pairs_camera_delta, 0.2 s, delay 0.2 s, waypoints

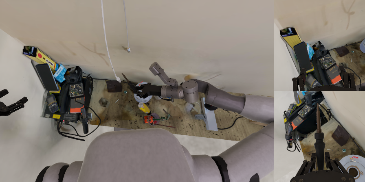R -2 -5 682, -86 -4 51, 41 -66 64, 21. L -429 18 478, 27 -58 77, 94 33 -8, 72. Camera 924, 0 -25 -97

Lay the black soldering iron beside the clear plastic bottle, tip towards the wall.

R: position x=+12 y=+3 z=-6 rotation rx=+0.1 ry=-0.6 rz=-0.3 grip=-21
